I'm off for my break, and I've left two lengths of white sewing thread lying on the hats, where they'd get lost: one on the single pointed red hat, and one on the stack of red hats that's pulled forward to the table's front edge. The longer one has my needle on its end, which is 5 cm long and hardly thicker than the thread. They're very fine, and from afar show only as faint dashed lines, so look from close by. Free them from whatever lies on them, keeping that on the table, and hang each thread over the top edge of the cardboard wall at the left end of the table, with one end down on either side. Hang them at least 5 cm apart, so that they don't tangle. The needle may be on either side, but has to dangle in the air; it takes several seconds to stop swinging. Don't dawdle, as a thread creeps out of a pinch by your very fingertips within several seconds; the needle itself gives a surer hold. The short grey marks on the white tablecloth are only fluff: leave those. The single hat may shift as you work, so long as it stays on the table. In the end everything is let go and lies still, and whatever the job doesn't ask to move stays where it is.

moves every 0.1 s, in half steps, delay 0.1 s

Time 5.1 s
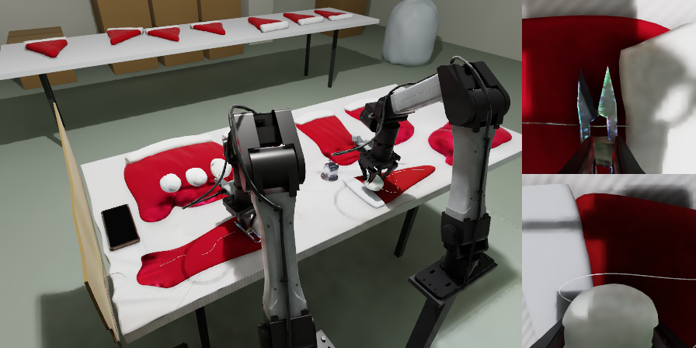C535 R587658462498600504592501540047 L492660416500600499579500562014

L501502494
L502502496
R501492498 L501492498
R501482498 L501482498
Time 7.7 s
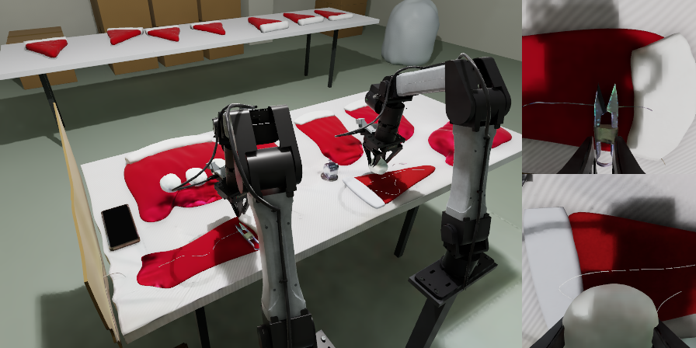C535 R589646467498600504591500541047 L488649417501600497579501562017

R516502544501530503500 L519526476498506499523
R524510565499546502500 L529534462498510499518
R534518582497562503500 L527532462498508499514
R538520590495574502500 L527526468498508499507
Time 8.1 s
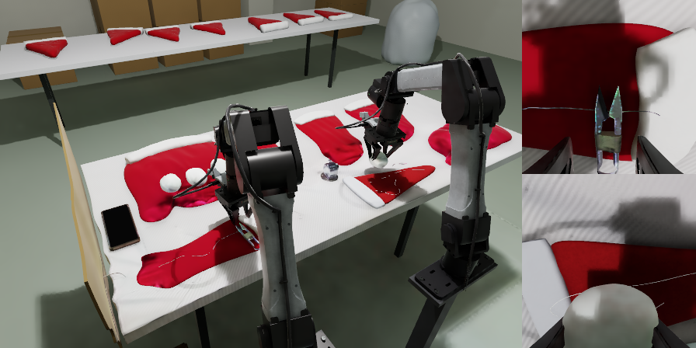C535 R592645476498600506596501528047 L488653415501600498580501561043

R540520595497580503500 L523524477498506499500
R537520596498582504500 L521526481
R530526578498574504500 L519526482
R524534560497568503500 L519528482
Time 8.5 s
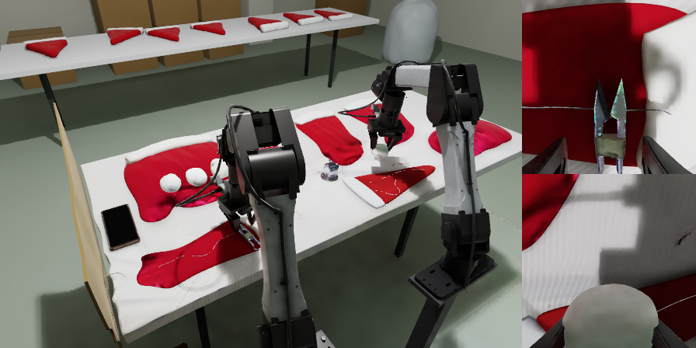C535 R598647493498600506600502491047 L490657413500600498580501560048

R518544540497546503500 L517528481
R513552531497530501500 L516528483
R508558521496516500500 L516522483
R507562520498510499500 L516518483496504498500
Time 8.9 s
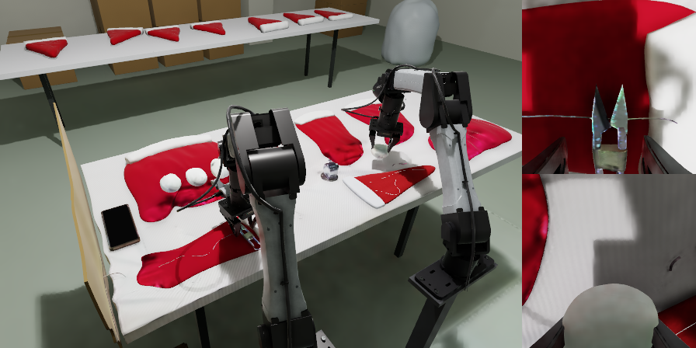C535 R601653499498600505595503470047 L490660412500600499580500559048

R503554512498506499500 L516516483496504498500
R504546506498506499500 L516512483496504498500
R503534497496506498500 L515510485496504498500
R504532491494506499500 L517510486496504498500
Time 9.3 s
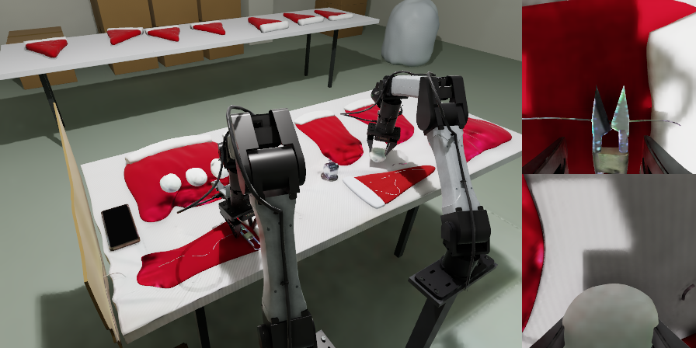C535 R601657503498600507595504469047 L490661412500600499581501559048

R506532487492504499500 L513506490
R506532487492504499500 L509502495
R503532488492504499500 L504502495
R503532488492504499500 L504500495
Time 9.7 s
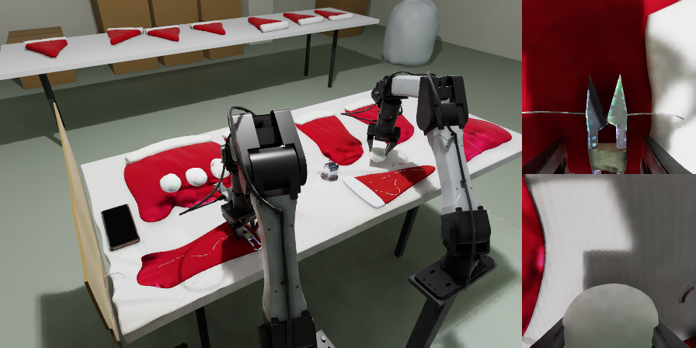C535 R601658503498600507595504468047 L491661411501600498581501558048

R503528488494504499500
R503516493
R502504496
hold
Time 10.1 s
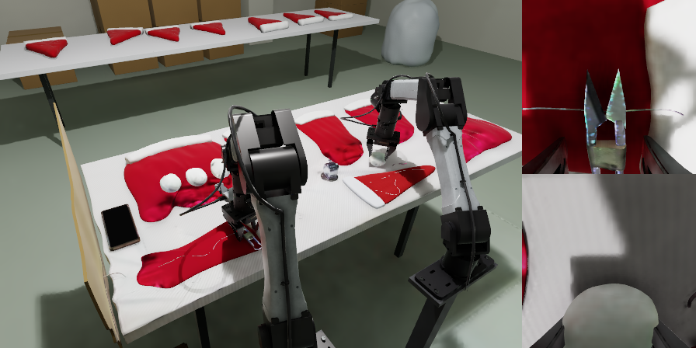C535 R601661502498600504594503467047 L492662410501600498582501558048

hold
hold
hold
hold
R502498501501500498530 L500502500499500502492
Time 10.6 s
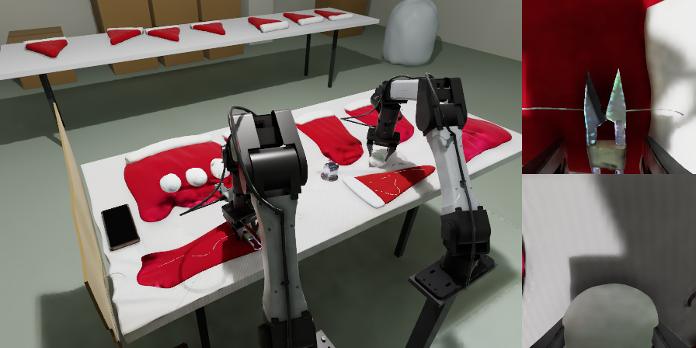C535 R601662501498600504594503466047 L492662410501600498582501558048

R500498500501500498530 L500506500499500502492
R501498503501500498515 L498506499499500502460
L498504499500498500460
R501496503 L494504498497498501480
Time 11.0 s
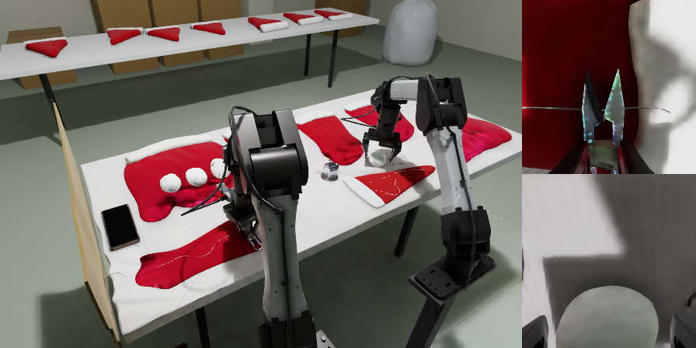C535 R602662501499600504594502466077 L493662411502600498582500557021

L494504498497498501480
L494504499499498502480
R499488502502506501500 L494504499
R499480502502512501500 L494504499
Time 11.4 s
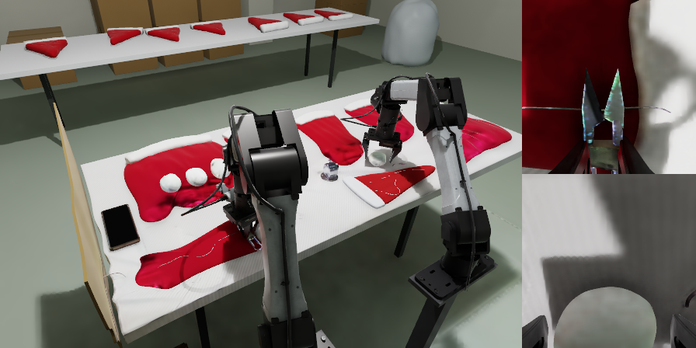C535 R602662501499600504594502466077 L493662411502600498582500557021

R498454504503530503500 L494504499
R498428506505544504500 L496504500
R507412509509562504500 L496494498
R517410507511572505500 L498484499
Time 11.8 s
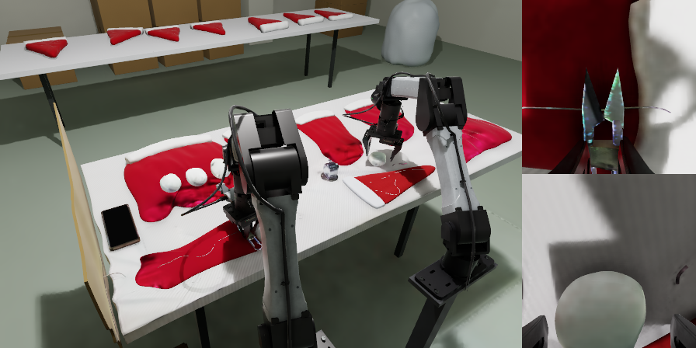C535 R602658500499600501588501452077 L493662411502600498582500557021

R544430493511580505481 L497470501
R567440485514584504481 L496456505
R584452471513584506476 L494450513
R589466464511584505485 L493444527512500503490
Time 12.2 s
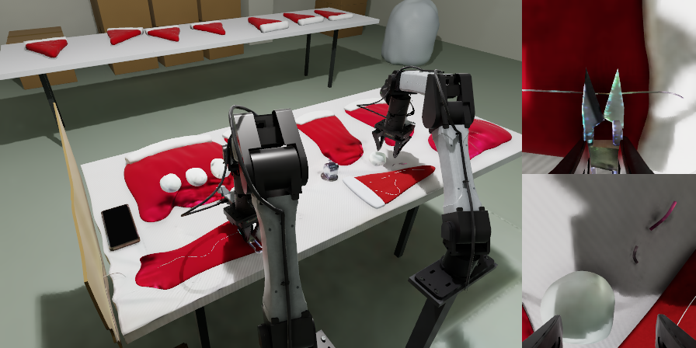C535 R609653498499600502563502423055 L493661407503600493582502557021

R585476460509582504479 L492450529514500504490
R580480460507578505485 L492458529514500504490
R567478466507568503484 L493464525512500503490
R557474472509560504491 L494466524510500502490
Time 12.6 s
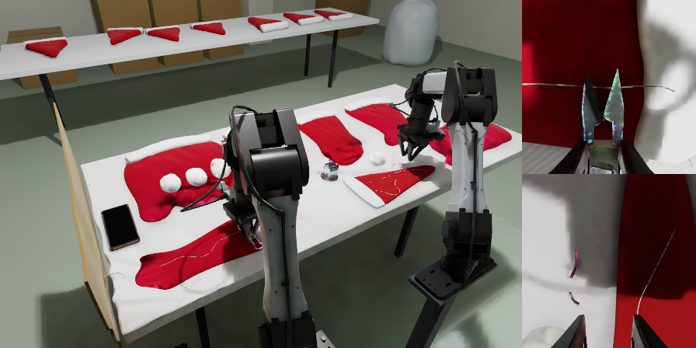C535 R624654492500600503526503404028 L493658408502600493582502557021

R538472482510542502492 L494466524512500503490
R524470489508530501500 L493468525512500503490
R510468496508516501500 L494474519510500502490
R503468499509510499500 L496484514506500502490
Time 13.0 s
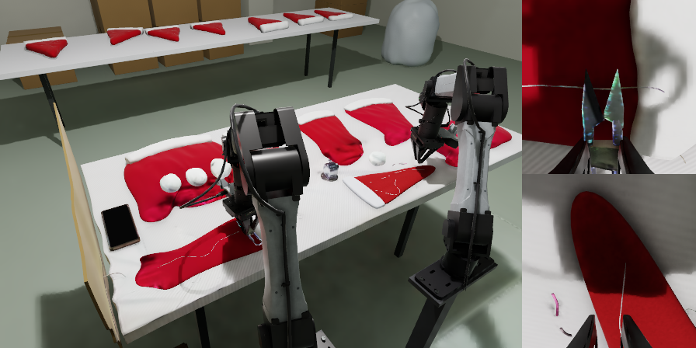C535 R631655489500600504504504400018 L493656410502600496582501557021

R500470500509504499500 L498494504
R502468501509502499500
R502468501507502499500
R502468501507502499500
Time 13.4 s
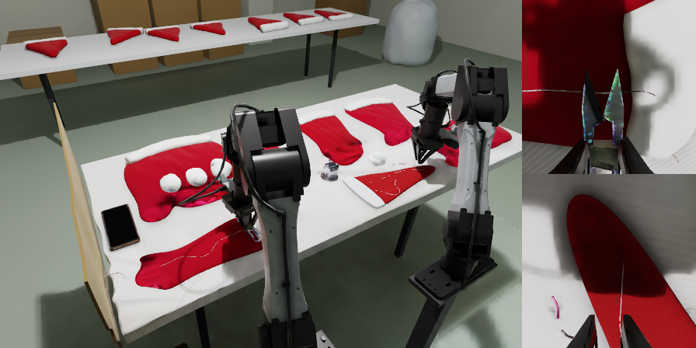C535 R631654488500600504502504400018 L492654411501600498582500557021

R500472500506500501500
R500484500
R499498497
R499504497
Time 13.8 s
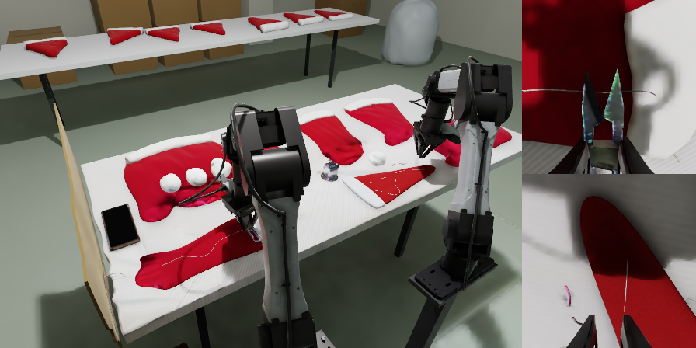C535 R631650489501600508501508400018 L492654411501600498582501557021

R499504497
R498504499
R498504499
R498504499
R498504499
R498504499
R498504499
R498504499
L492500503500506500490
L485500504500514500490
R500504500 L462500512500534500490
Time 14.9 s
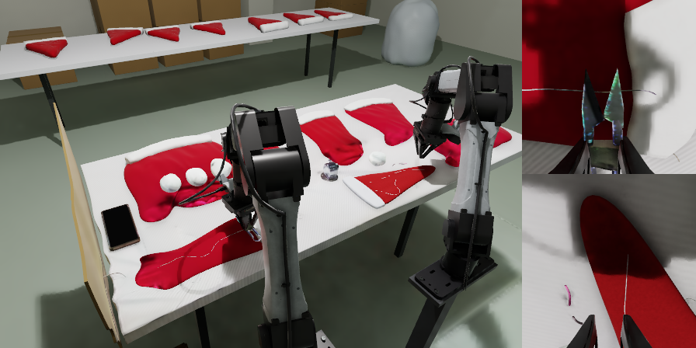C535 R631650489500600508501508400018 L492654411501600498583501556021

L441504516498552499490
L424510520498570499490
L419524517494584499490
L419528516492592499490
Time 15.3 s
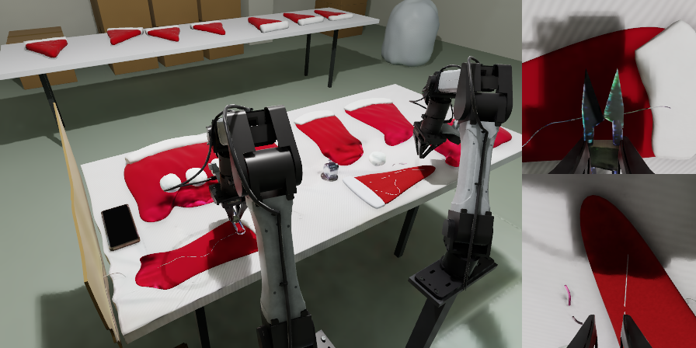C535 R631650489500600508501508400018 L483651415500600501593500537021

L418526519492596499490
L418524519494598498490
L418524519494598498490
L422528519494596498490
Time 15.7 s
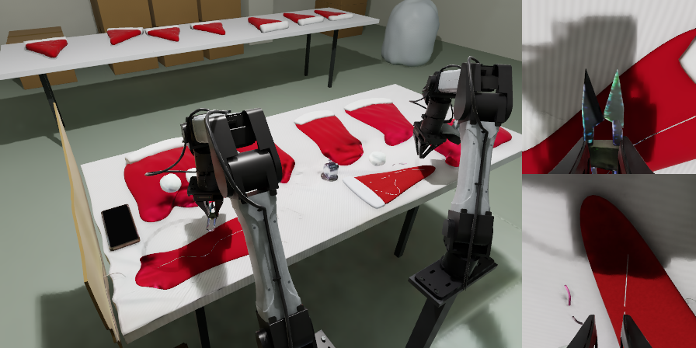C535 R631650489500600508501508400018 L468650419499600500600501495021

L427530519494592498490
L444538513494580498490
L459544509495568496490
L472554503493546495490
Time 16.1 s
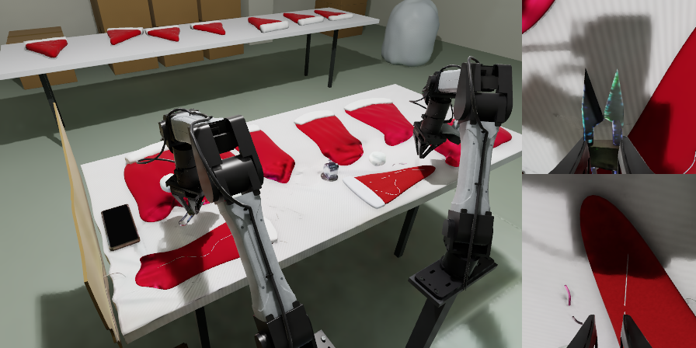C535 R631650489500600508501508400018 L456651422498600500590502456021

L480562502494528493490
L487570499494514493490
L490572498494508493490
L494568498494506493490
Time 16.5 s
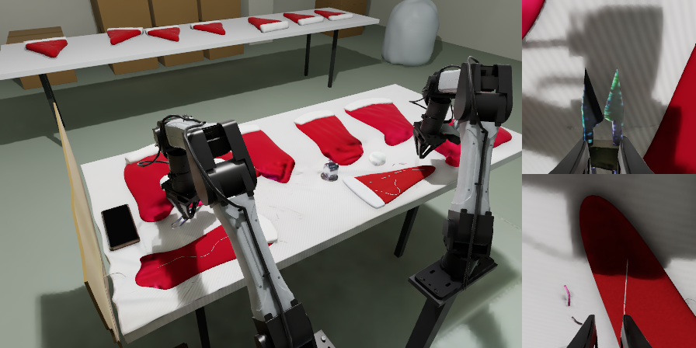C535 R631650489500600508501508400018 L453655423498600499583501444021

L499568493492504492490
L502560490492502492490
L505552489492502492490
L506548487492502492490
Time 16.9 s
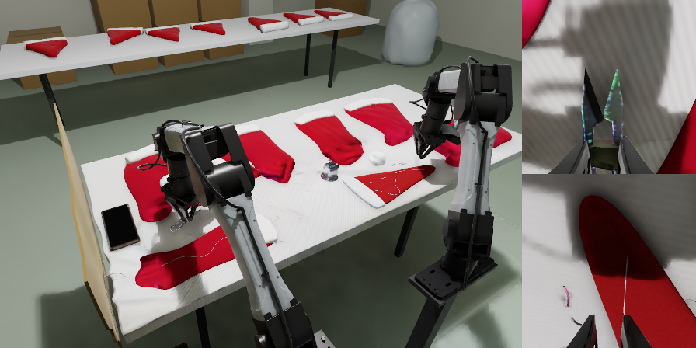C535 R631651489500600508501508400018 L452659424497600500582502443021

L506546485492502492490
L506546485492500492490
L507548483491500492490
L507542483491500492490
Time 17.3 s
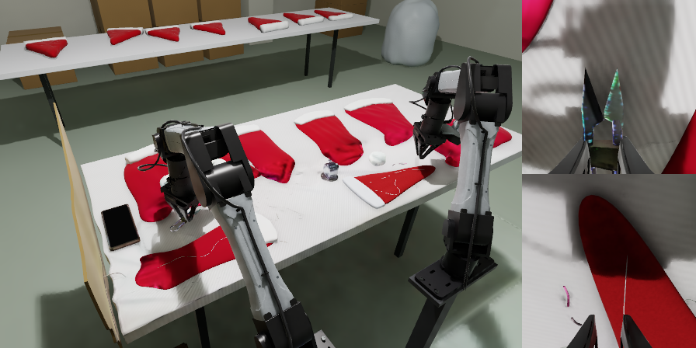C535 R631651489500600508501508400018 L451660424498600500582502442021

L507530488494500493490
L506512496
hold
hold
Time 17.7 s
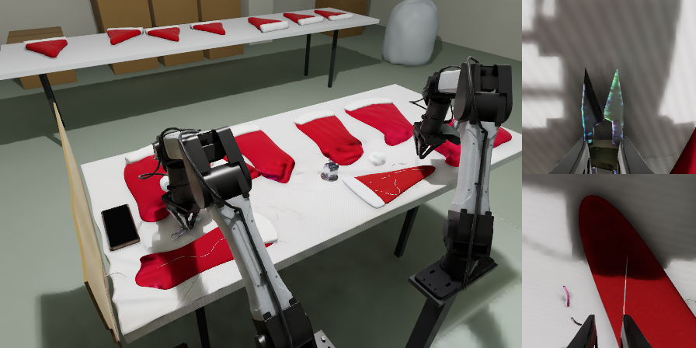C535 R631651489500600508501508400018 L452664422500600496582498442021

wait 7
L504500502501500498520
L504500502501500498520
L502500501500500500516
L496498498
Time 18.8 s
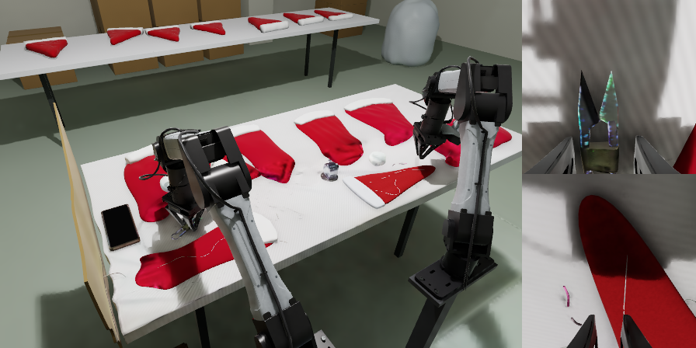C535 R631651489500600508501508400018 L453665422502600497582496443039

L494498498
L494496498
L494496498
L494498498
L494484498500504504500
L494472498500508504500
L495444496501518507500
L495416496505526509500
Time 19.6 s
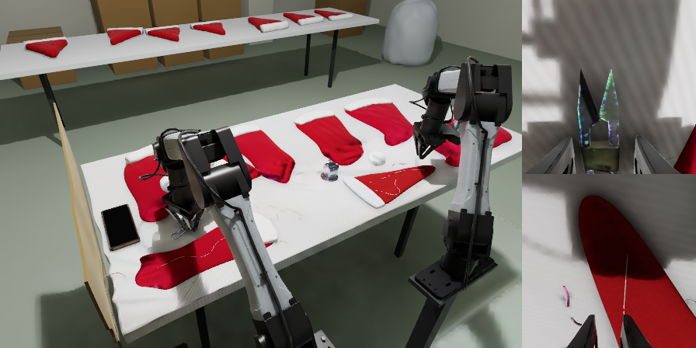C535 R631651489500600508501508400018 L453665422502600496581496441039

L491408470512534512493
L483404447520540515493
L483422412516544513489
L483448393512544512492
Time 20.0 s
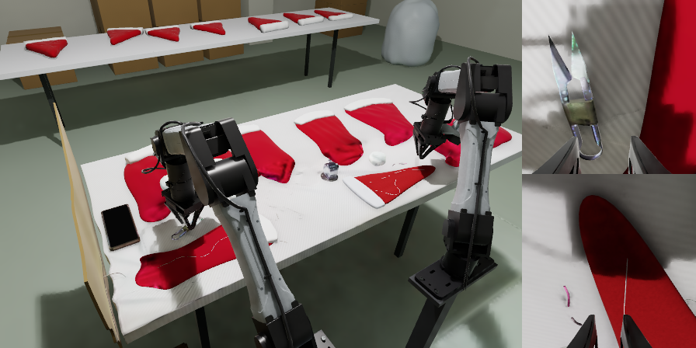C535 R631650489500600508501508400018 L453656414499600499571500429031

L488468397507542509491
L494474408505540509494
L495474441507534509495
L497474462506526507500
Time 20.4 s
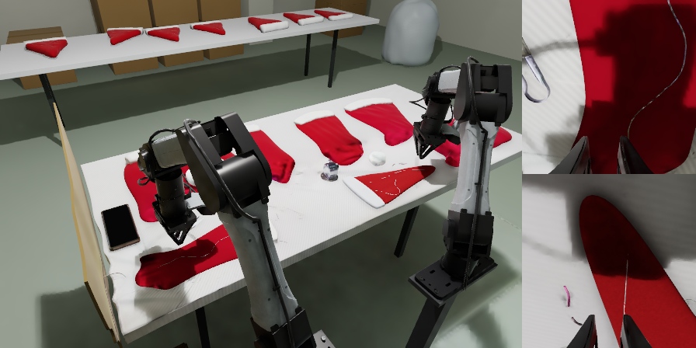C535 R631650489500600508501508400018 L451653397495600502557504418020

L496478483507518505500
L496480494505510504500
L497480501506506502500
L497480503507502503500
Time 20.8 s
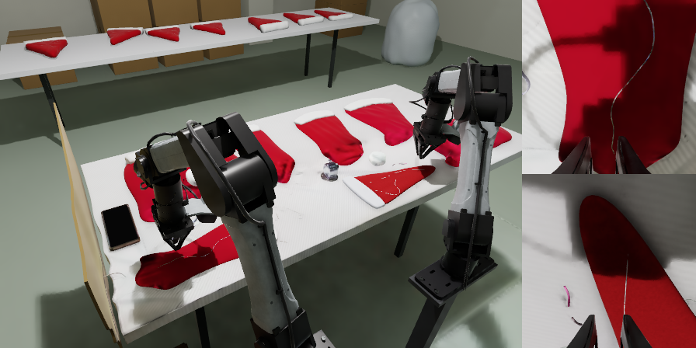C535 R631650489500600508501508400018 L451653393495600503550505414018

L497480503507502503500
L497480503506500502500
L498482504
L498488504
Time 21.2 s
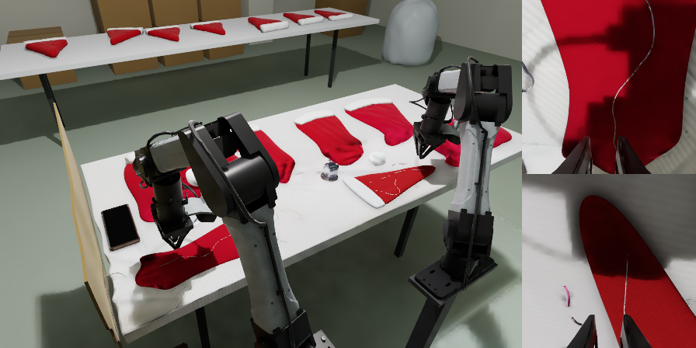C535 R631650489500600508501508400018 L451651393494600504549507413018

L501492503
L501494503
L500496504
L498498504
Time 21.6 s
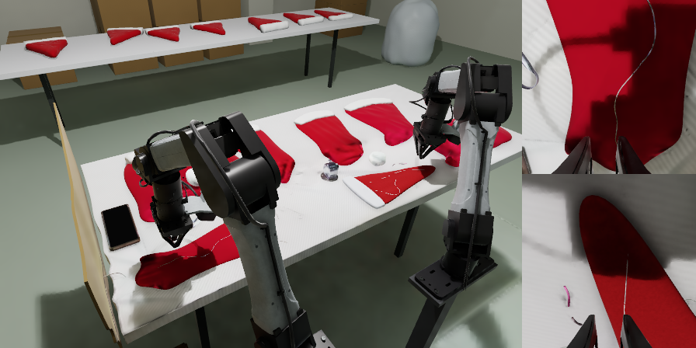C535 R631650489500600508501508400018 L451650394493600505549508413018

hold
L498498504
L497498503
L497498503
L497498503
L497498503
L497498503
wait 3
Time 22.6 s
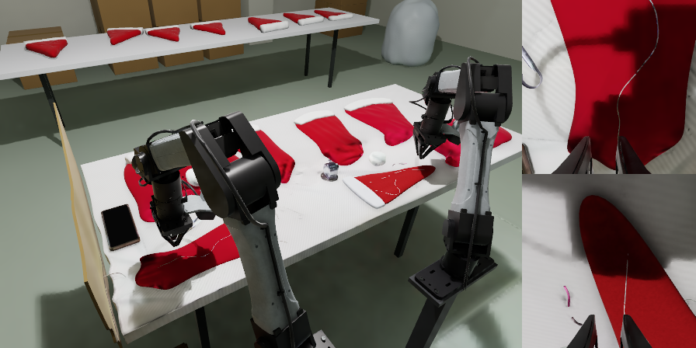C535 R631650489500600508501508400018 L451650394493600506549509414018

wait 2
R500510496498500499500 L501512498496502498500
R501522494496500500500 L502524496495506496500
R500538489491500501500 L502540494491508492500
R499554482484500502500 L504558491485512489500
R499552482486500503500 L506560492486510487500
R498544484488500502500 L508552491487508490500
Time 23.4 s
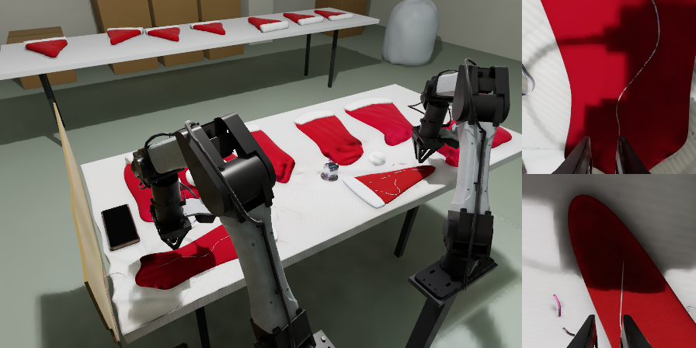C535 R631655488500600503501503400018 L450654394496600503547505412018

R500534485491500501500 L506542492491506492500
R500534485491500501500 L505538493491504492500
R498536484489500500500 L508538492491504492500
R498534484491500501500 L508538492491502492500
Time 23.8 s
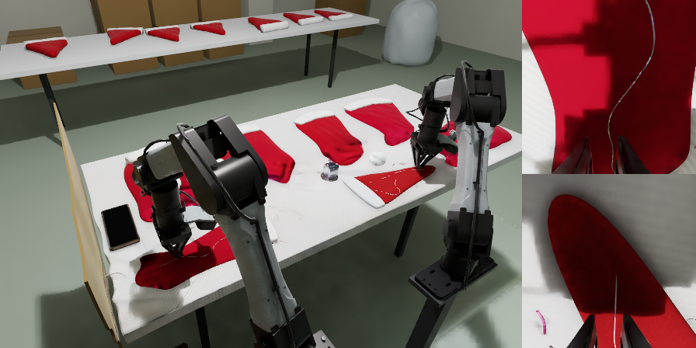C535 R631660487499600499501499400018 L451659393499600499546500411018

R499524487493500501500 L508530492492502494500
R501516487 L507524494493502495500
R500514489 L507518494495502496500
R499512491 L507518494495502496500
